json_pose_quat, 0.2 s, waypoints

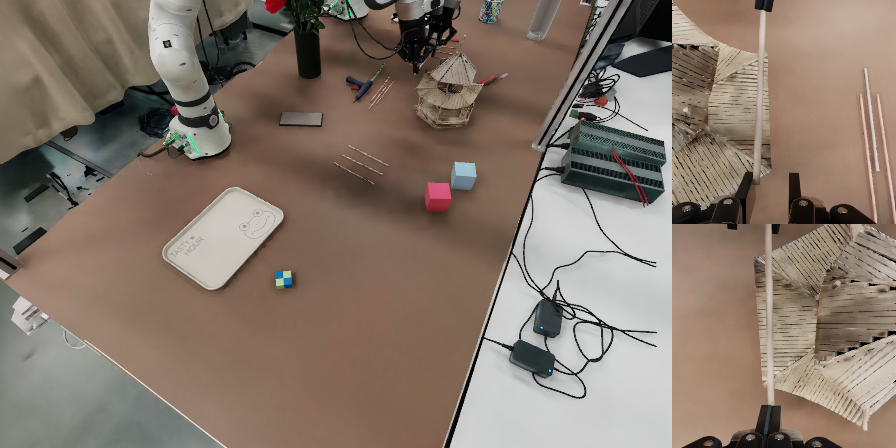R 534 -62 189, 21 11 -97, 98 1 21, 3. L 526 90 169, -2 -45 -89, -100 0 2, 27. Camera 857 -1141 858, -30 50 -81, 87 49 -2
{"right": {"position": [0.534, -0.062, 0.189], "rotation": [0.037, 0.695, 0.709, 0.113], "gripper": 0.003}, "left": {"position": [0.526, 0.090, 0.169], "rotation": [0.171, 0.688, -0.687, 0.157], "gripper": 0.027}}

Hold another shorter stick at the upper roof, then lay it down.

{"right": {"position": [0.537, -0.057, 0.179], "rotation": [0.038, 0.693, 0.711, 0.109], "gripper": 0.000}, "left": {"position": [0.539, 0.086, 0.166], "rotation": [0.170, 0.692, -0.681, 0.169]}}
